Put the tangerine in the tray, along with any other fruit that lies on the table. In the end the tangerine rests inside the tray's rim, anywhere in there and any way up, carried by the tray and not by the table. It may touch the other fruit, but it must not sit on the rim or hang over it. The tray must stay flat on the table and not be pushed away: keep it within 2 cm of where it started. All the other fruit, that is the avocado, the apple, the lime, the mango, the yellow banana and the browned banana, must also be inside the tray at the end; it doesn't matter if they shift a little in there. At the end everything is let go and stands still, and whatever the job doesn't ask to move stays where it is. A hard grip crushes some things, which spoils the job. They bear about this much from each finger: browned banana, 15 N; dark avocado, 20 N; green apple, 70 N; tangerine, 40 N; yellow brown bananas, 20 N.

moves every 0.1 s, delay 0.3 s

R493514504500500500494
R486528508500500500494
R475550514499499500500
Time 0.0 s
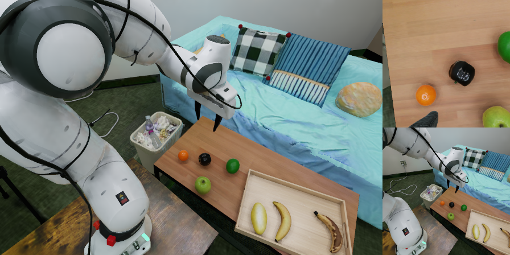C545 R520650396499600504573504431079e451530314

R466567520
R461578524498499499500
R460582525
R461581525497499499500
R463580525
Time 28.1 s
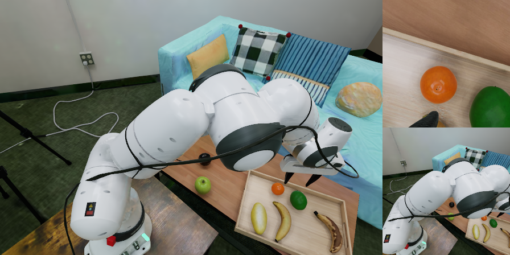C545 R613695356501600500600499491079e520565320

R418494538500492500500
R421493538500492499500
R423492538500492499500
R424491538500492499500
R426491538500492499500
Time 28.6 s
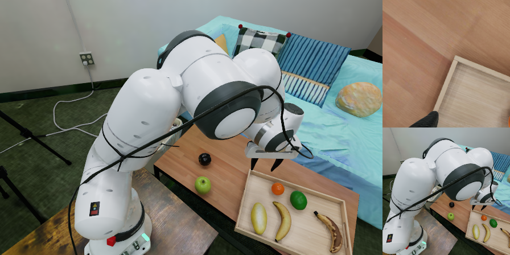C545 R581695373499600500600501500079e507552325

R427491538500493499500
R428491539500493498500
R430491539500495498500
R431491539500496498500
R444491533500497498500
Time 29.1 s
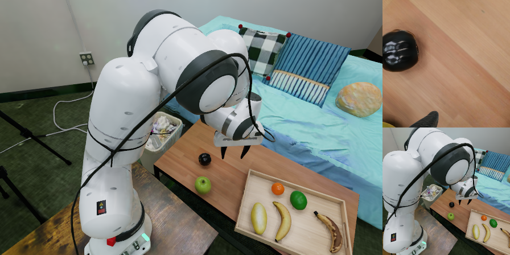C545 R550695388498600500599502510079e496545331

R456491527
R477492517
R493492509
R503493505
R506493504
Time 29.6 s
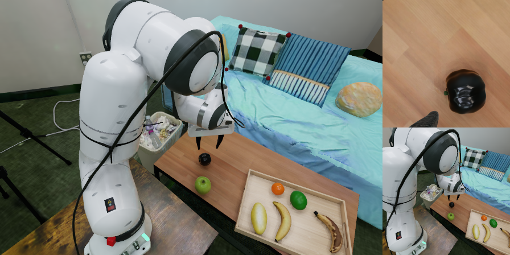C545 R525694401499600499599501514079e487542336

R507493504
R507493504
R506494503
R505495503
R504497502
R502499501
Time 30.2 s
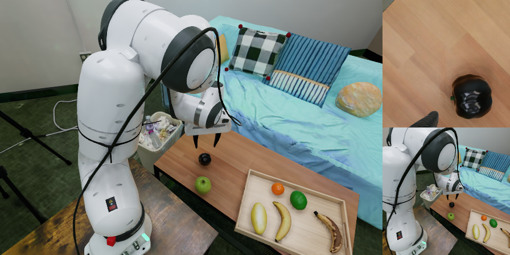C545 R523693402500600499599501515079e485541336

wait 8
R499502500
R500515501
R500527501
R500542501
R500553505
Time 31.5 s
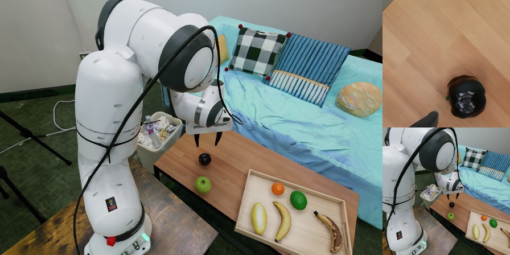C545 R525692403501600500599499515079e485541336

R499559507
R499560509
R499557509
R500553509
R500543508
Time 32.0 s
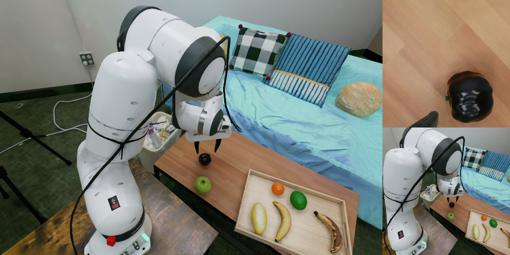C545 R525704401501600498599500516079e492547341

R500535507
R500525506
R501517505
R500510504
R500505503
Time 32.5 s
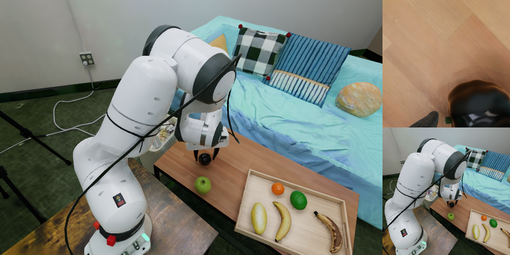C545 R525720402499600498599501515079e500557350

R498502501502501499495
R497501500502501499495
R496501499502501499495
R496501499501501499495
R496501498501501499495
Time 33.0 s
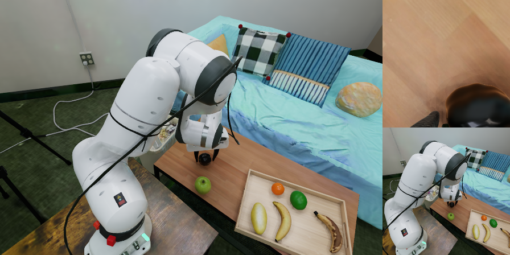C545 R525722402499600499599501515076e501559352

R496501498501501499495
R496501498501501499495
R496501498501501499495
R496501498501501500495
R497501498501500500495
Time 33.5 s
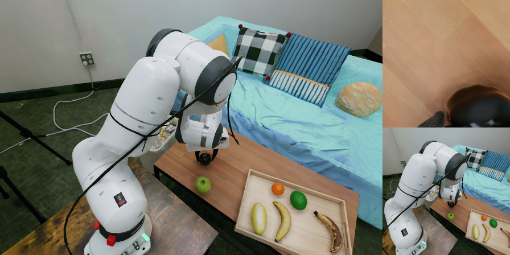C545 R525722403499600499599501515067e501559352

R498500499500500500495
R499500499500500500495
R499500499500500500495
R499500499500500500495
R499500499500500500508
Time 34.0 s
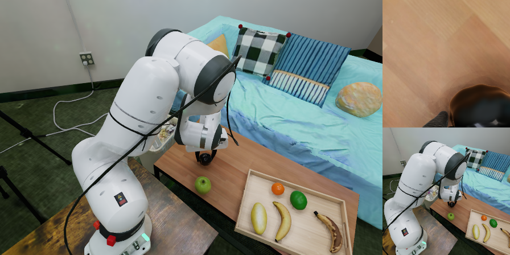C545 R524722402500600500599500515060e501559352

R499489499
R499478499
R499459499
R500441499
R501447497
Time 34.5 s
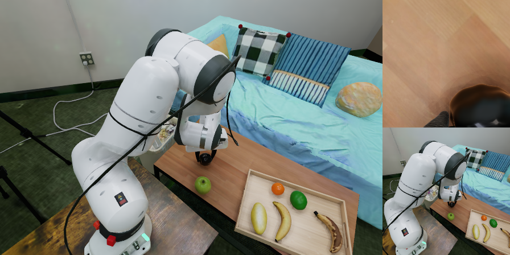C545 R524722402500600500599500515059e500559352

R502459494
R501476492
R499489493
R499495496499499503500
R500495498
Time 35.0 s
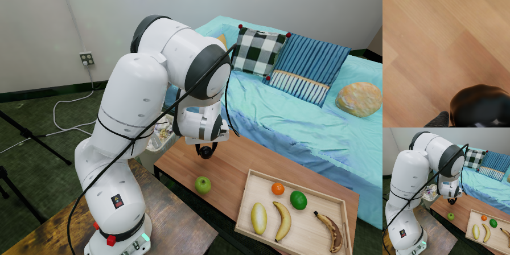C545 R525709404502600501599498514059e496551345

R502495499
R503495500
R503495501
R502496502
R501497502
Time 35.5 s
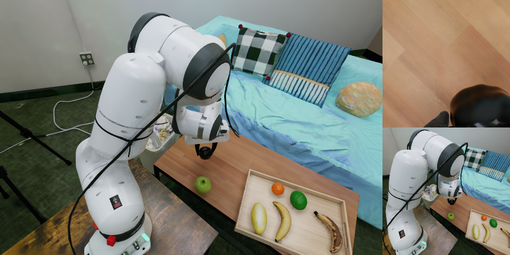C545 R524708402499600500599501514059e495549344

R501499502
hold
hold
hold
hold
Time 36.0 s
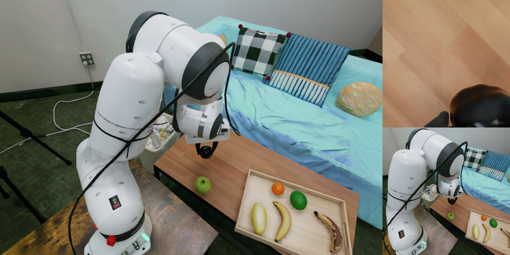C545 R524707402499600500599501514059e494549342

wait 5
R507496495
R514489490500499500500
R535489475500495500500
R553490461500492499500
R565492451500487499500
R569495447501484500500
R569497449501480500500
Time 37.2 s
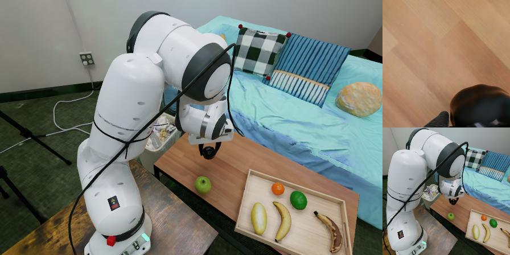C545 R530706399499600500598501518059e496548340

R567499453501477500500
R566504456501477501500
R565509459501477501500
R567518461501480501500
R569525463501482501500
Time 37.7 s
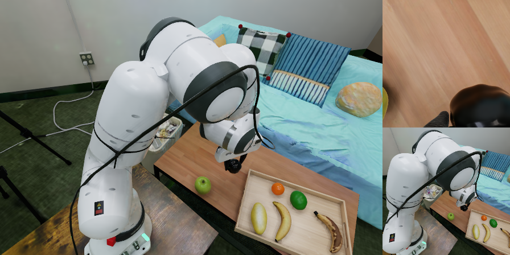C545 R557702377501600499592500540059e502549328

R556535473501487501500
R544543482501492501500
R526543493501495500500
R514539499500497500500
R508531502
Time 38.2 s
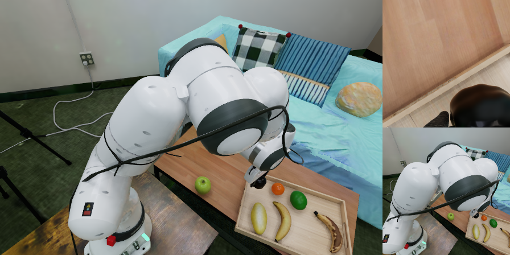C545 R580705360500600500580500559059e512555318

R507524503
R505517502500498497500
R503514501500498497500
R503512501500499497500
R503510500500499497500
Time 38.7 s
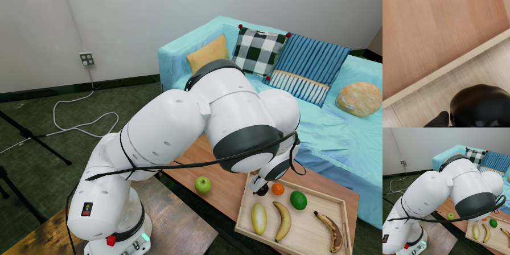C545 R583716359497600500579502561059e519564317

R503509501500499497500
R503509501500499497500
R503509501500499497500
R503509501500499497500
R502509501
R501507501
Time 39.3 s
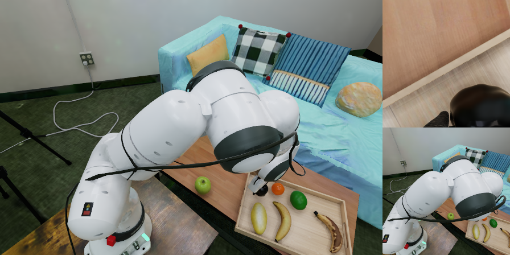C545 R583717359497600500579502562059e520565318

R501503501
hold
R502498500
R502498500
hold
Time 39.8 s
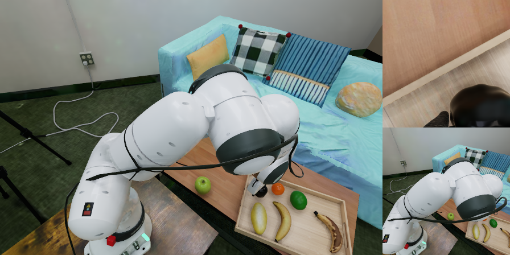C545 R583719359499600500578500563059e521566318

hold
hold
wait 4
R499499499500500500521
R499499499500500500521
R499499499500500500510
